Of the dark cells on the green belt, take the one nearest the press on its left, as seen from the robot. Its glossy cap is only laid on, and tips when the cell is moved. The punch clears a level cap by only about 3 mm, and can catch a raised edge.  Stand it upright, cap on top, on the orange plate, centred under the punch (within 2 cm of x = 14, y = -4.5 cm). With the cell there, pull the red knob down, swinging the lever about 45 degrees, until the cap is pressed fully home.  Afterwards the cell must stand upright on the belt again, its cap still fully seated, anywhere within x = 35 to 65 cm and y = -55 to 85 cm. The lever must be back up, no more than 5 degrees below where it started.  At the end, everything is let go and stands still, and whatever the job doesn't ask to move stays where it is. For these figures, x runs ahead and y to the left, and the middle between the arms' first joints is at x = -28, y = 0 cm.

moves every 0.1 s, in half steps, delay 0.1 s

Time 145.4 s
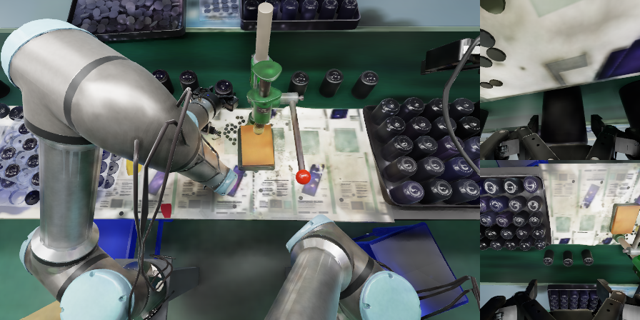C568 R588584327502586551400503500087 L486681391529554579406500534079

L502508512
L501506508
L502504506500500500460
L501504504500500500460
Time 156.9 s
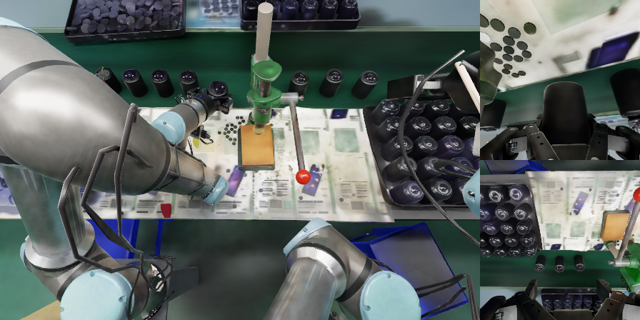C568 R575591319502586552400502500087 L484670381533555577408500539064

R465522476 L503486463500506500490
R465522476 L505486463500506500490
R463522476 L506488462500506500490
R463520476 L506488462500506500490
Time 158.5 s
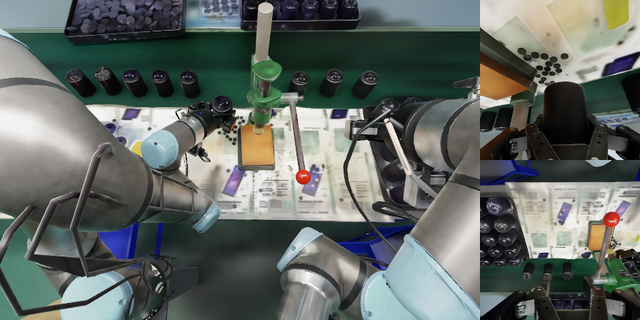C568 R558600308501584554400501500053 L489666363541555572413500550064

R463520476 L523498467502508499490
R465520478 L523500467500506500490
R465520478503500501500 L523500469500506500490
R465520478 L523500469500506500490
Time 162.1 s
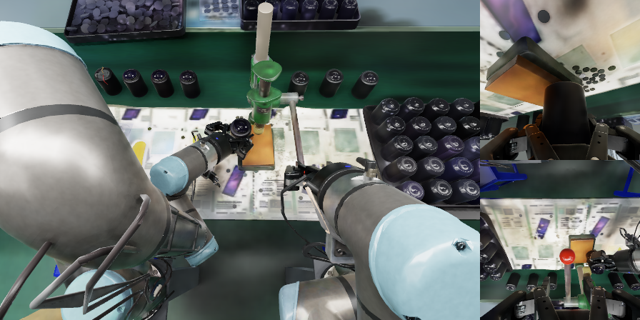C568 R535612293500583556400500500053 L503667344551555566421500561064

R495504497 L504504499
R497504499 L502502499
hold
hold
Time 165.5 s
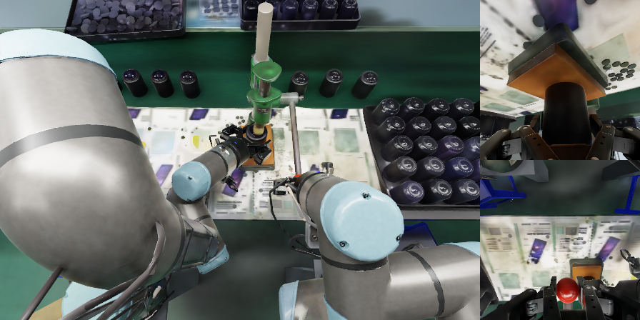C568 R534640295500591542400500500032 L515668341552555566421501562075

R497546511
R498546513
R497540511
R498540513
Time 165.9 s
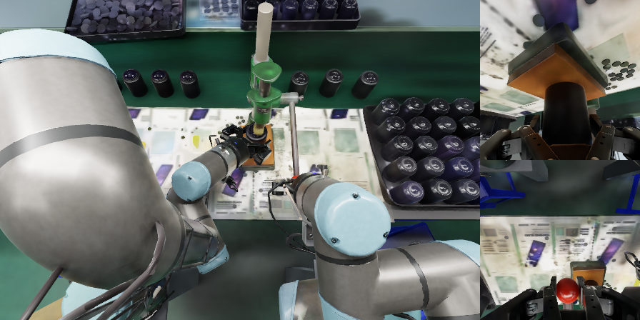C568 R534646296500591542400500500032 L515668341552555566421501562075

R497540516
R497542518
R498542520
R496544520
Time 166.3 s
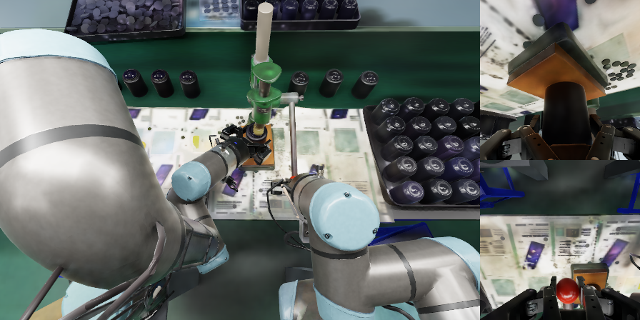C568 R534650297500591542400500500032 L515668341552555566421501562075

R497538518
R496536520
R497536522
R497538524
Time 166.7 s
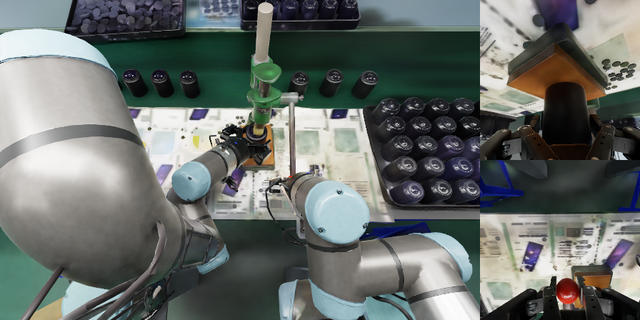C568 R534656300500591542400500500032 L515668341552555566421501562075

R496538527
R497540528
R495534525
R496532527
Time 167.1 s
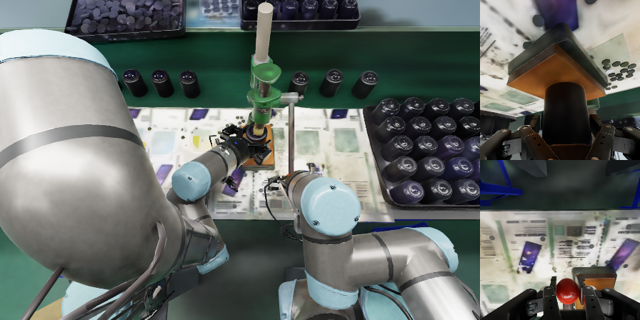C568 R534661303500591542400500500032 L515668341552555566421500562075

R497532528
R495534531
R495530529
R496526527
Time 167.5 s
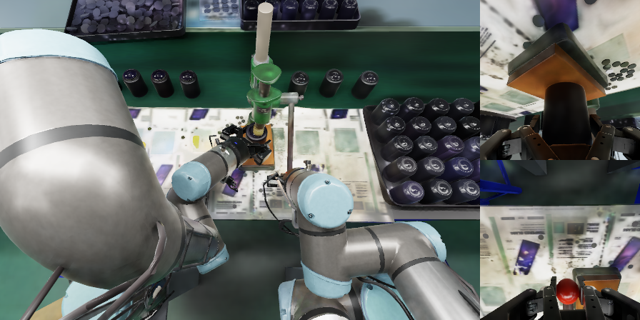C568 R534665306500591542400500500032 L515668341552555566421500562075

R495522525
R496510512
R496498501
R498482488
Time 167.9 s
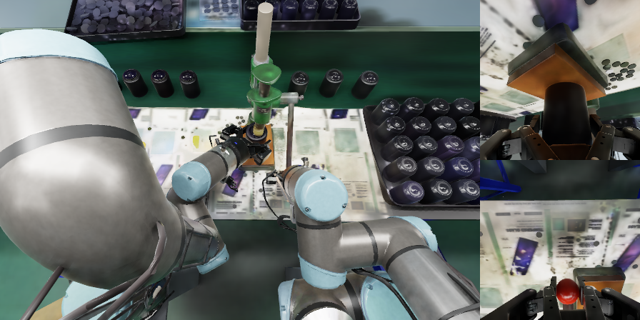C568 R534668308500591542400500500032 L515668341552555566421500562075

R498472482
R498466475
R499462473
R499460471
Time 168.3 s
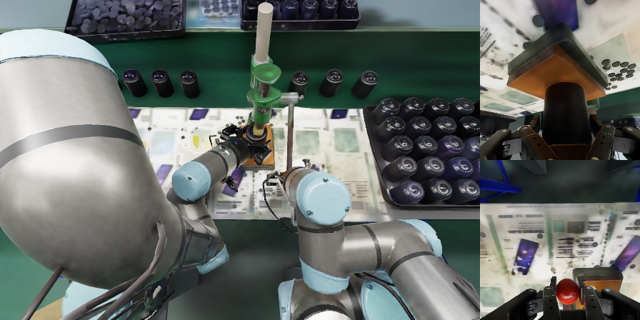C568 R534666307500591542400500500032 L515668341552555566421500562075

R498462475
R498462475
R499460477
R499458477
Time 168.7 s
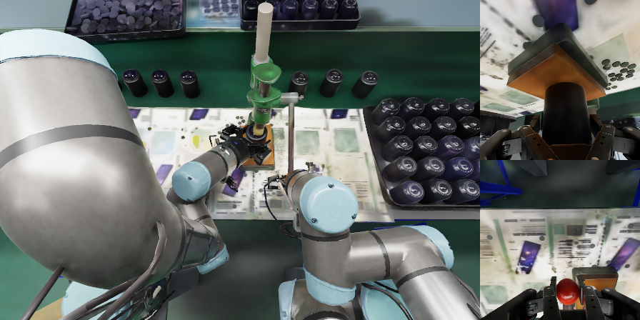C568 R534661303500591542400500500032 L515668341552555566421500562075

R499456477
R499454477
R499460479
R500458481 L500500500502500499460
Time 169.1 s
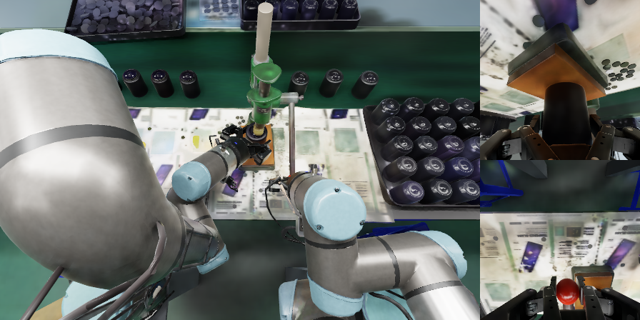C568 R534656300500591542400500500032 L515668341552555566421500562075

R498456482 L500500500502500499460
R499454484 L500500500502500499460
R499452484
R499452484 L500502500500500500460
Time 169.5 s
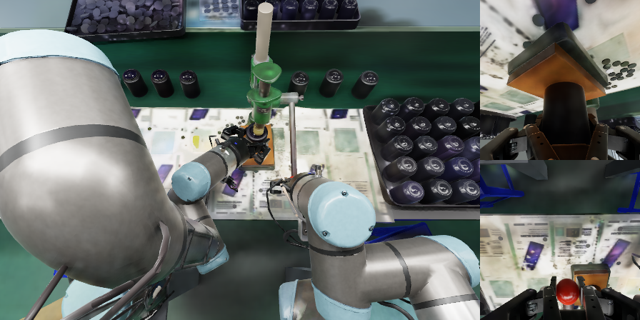C568 R534652298500591542400500500032 L515668341552554566421500562064

R499456485 L500502500500500500460
R499458485 L490500501498500501460
R500458487 L480498504
R498456488 L469498508
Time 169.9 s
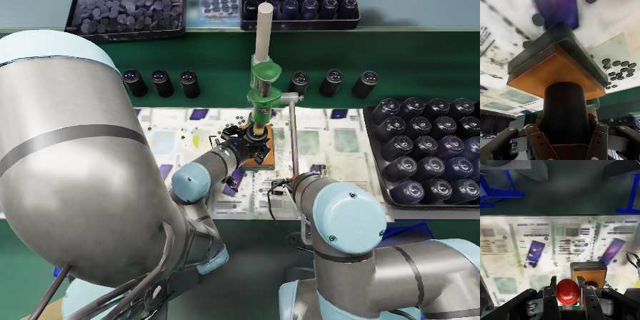C568 R534647296500591542400500500032 L515668341552554566421500562064

R499454490 L461498511
R499452490 L456496513
R499454492 L456496513
R499456492 L456496513
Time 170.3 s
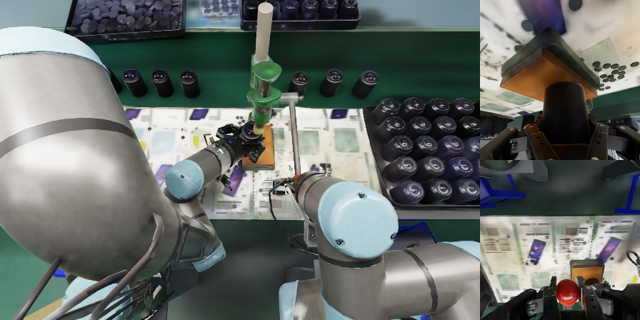C568 R534641295500591542400500500032 L511668342552555566421500562064

R500458494 L456496513
R498468494500500500521 L456494513
R499476496500500500521 L456492513
R499486496500500500522 L456486513
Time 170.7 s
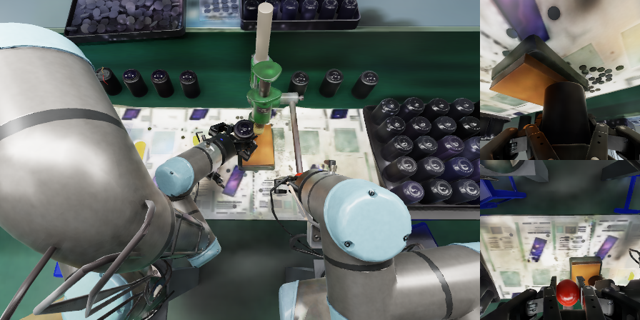C568 R534637294500591542400500500032 L505668343552555566421500562064

R499492498500498500522 L458480514
R499482498500498500518 L458476514
R499472496 L458476514
R500464494 L458474514
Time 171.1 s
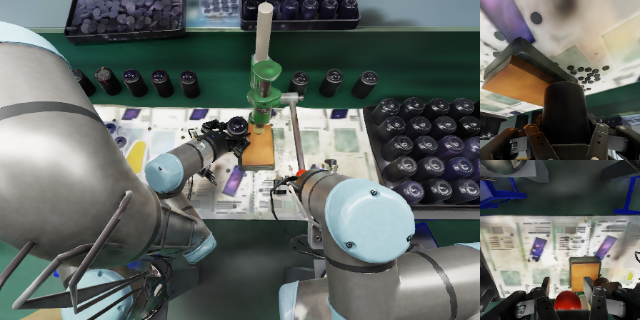C568 R534635294500591542400500500054 L500666345552555566421500562064

R500458494 L458474514
R499456492 L460472513
R499458492 L462474513
R499456492 L462474513
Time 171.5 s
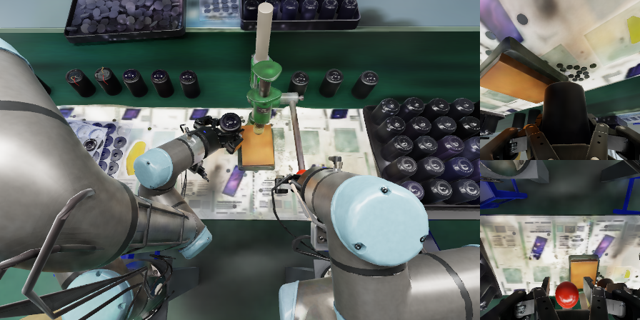C568 R534631293500591542400500499053 L495663347552555566421500562064

R499456492 L462474513
R501454491 L460474513
R501454491 L460472513
R501454491 L460472513
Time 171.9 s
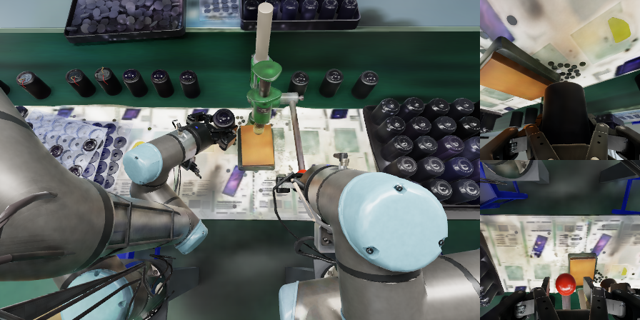C568 R534626292500591542400500499053 L491660348552555566421500562064

R501456491 L462472513
R500468494 L473478509
R501478496 L481484506
R499488498 L491490503
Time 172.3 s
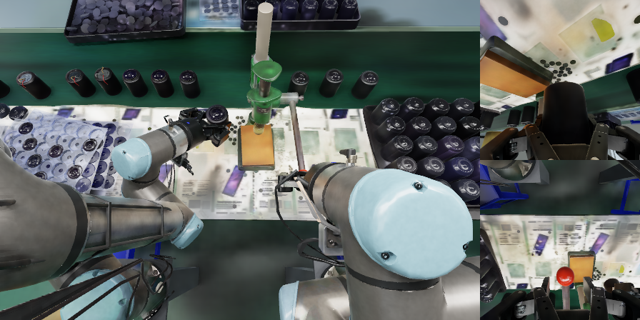C568 R534621291500591542400500499053 L486658349552555566421500562064

R500492500 L495494504
R500496500 L499496503
L499496503
hold
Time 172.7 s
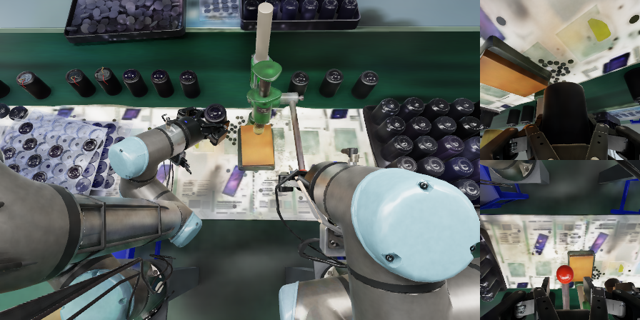C568 R534620291500591542400500499053 L485657350552555566421500562064

hold
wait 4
L503506516500496500490
L505516559498484501490
L508536621497466503490
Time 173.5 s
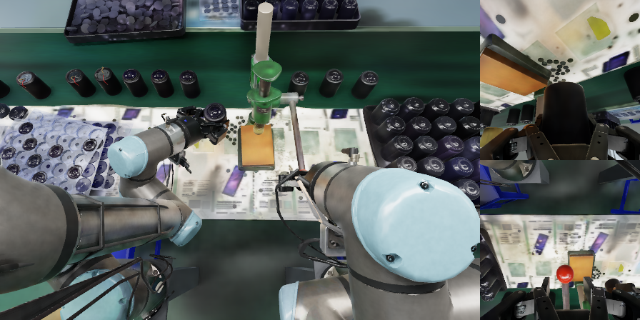C568 R534620291500591542400500499053 L485656350552555566421501561064

L508558685496446501490
L503578733497430503490
L500568692498442501490
L494578700500438500490
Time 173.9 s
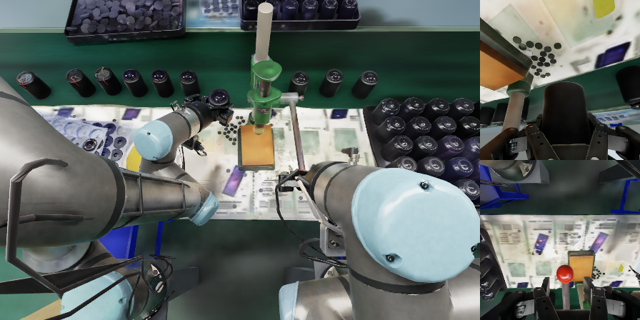C568 R534620291500591542400500499053 L486662369538556574411501545064

L487584692502438499490
L482584683504440501490
L482574649504448501490
L485552602503464501490
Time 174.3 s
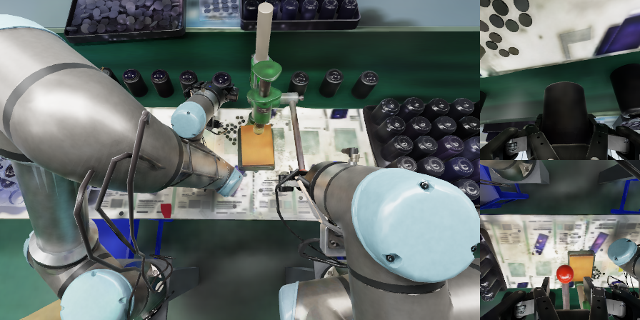C568 R534620291500591542400500499053 L486671393518556581402501521064

L490534560502478499490
L493520530500488500490
L496512514
L497508505
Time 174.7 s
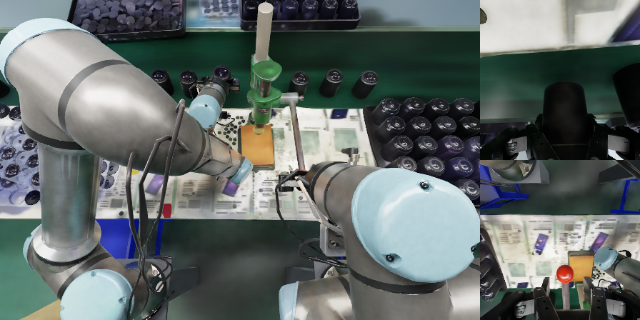C568 R534620291500591542400500499053 L484676402508555583400500510064

L499504503
hold
hold
L500512500
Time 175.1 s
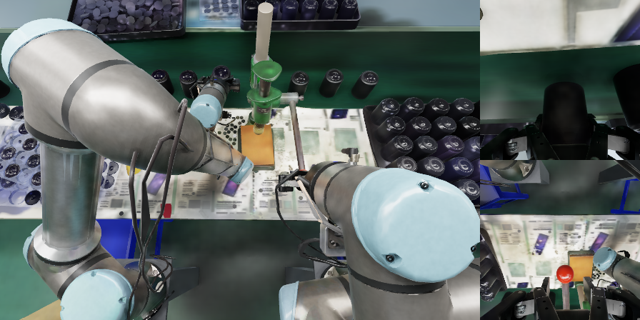C568 R534620291500591542400500499053 L484676403507555583400500509064

L499520498
L499528498
L500532500
L500530500
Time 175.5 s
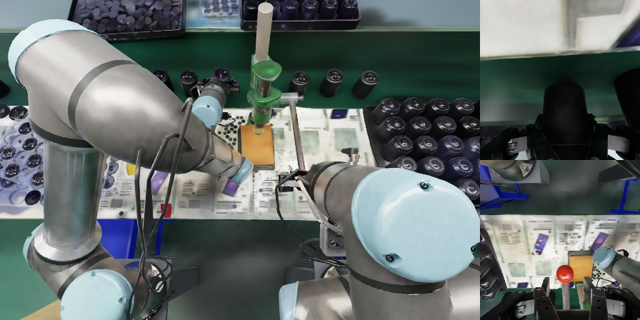C568 R534620291500591542400500499053 L484679403507555583400500509064

L500526500
L500520500502500499523
L502512499502500499523
L502506499502500499523
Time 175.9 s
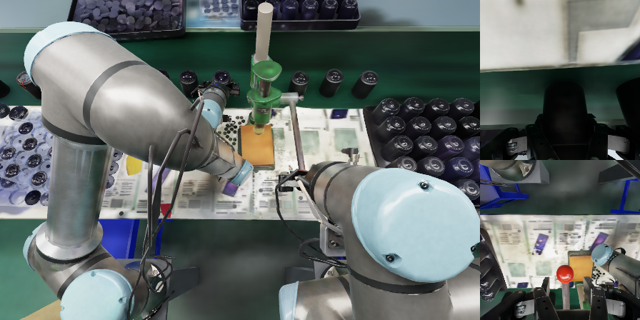C568 R534620291500591542400500499053 L484682403507555583400500508064

L502502499500502500523
L502496493500502500521
L502488487
L499482479
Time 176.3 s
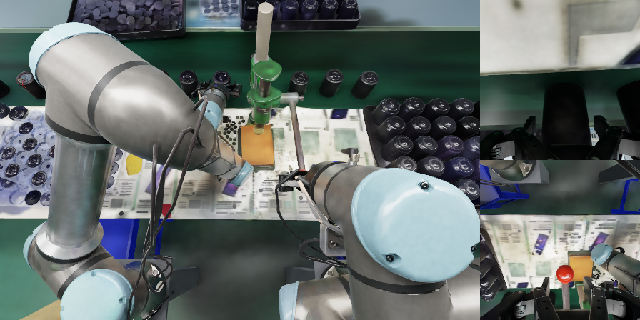C568 R534620291500591542400500499053 L484683403507555583400500508087

L500474475
L499472471
L499470471
L498470469
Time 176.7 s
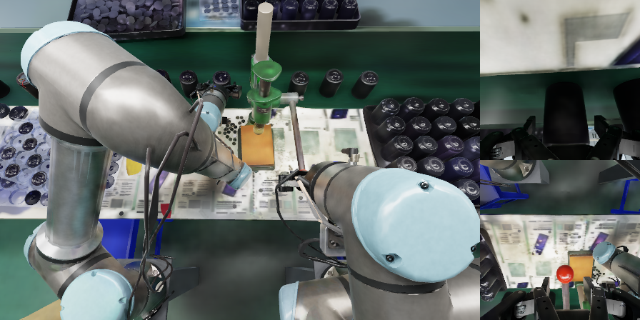C568 R534620291500591542400500499053 L484681400508555583400500509087

L498470469
L498468469
L498468469
L498468467
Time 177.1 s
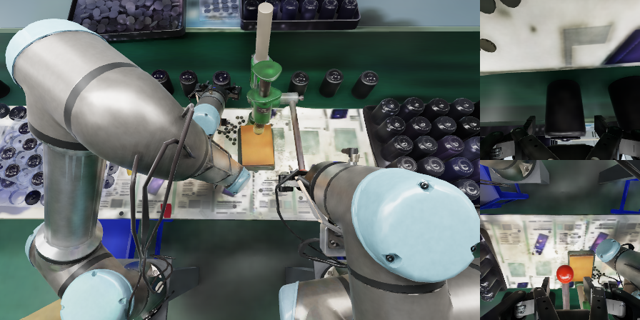C568 R534620291500591542400500499053 L483678397508555583400500509087

L498470467
L498470467
L498470469
L498476475
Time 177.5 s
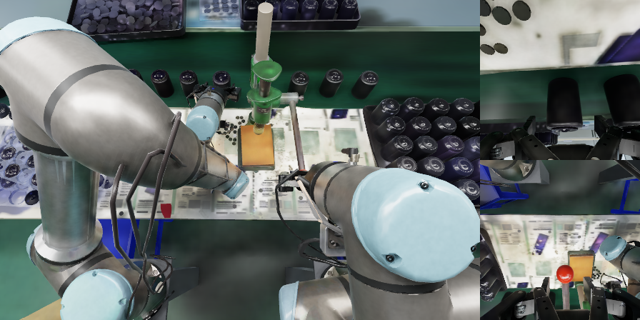C568 R534620291500591542400500499053 L483674393508555583400500509087

L499484484
L501490489
L500494494
L501496497
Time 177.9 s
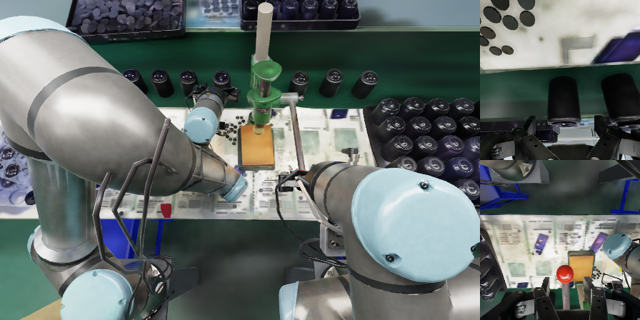C568 R534620291500591542400500499053 L483672391508555583400500509087

L501496497
hold
hold
hold
hold
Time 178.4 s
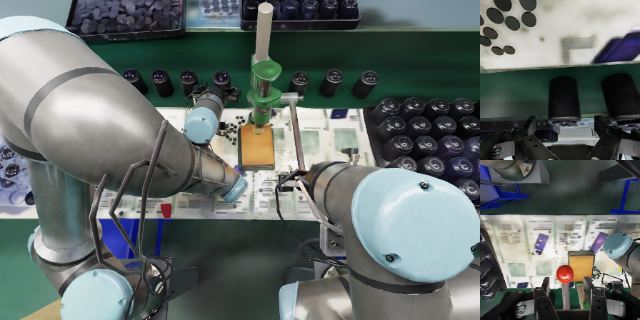C568 R534620291500591542400500499053 L483672390508555583400500509087

hold
hold
hold
hold
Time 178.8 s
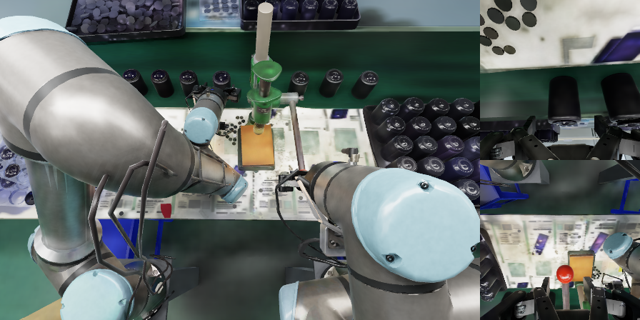C568 R534620291500591542400500499053 L483672390508555583400500509087

hold
hold
hold
hold
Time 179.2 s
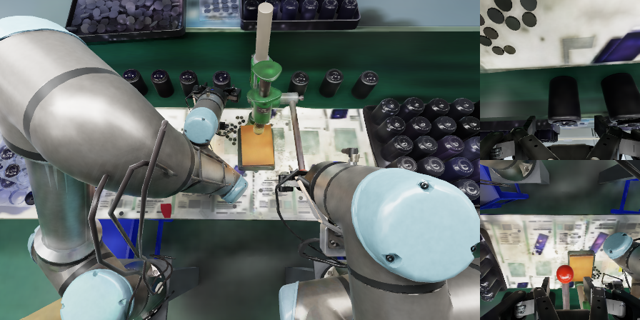C568 R534620291500591542400500499053 L483672390508555583400500509087

hold
hold
hold
hold
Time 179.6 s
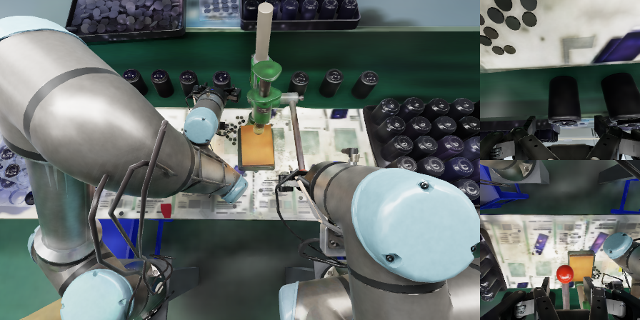C568 R534620291500591542400500499053 L483672390508555583400500509087

done
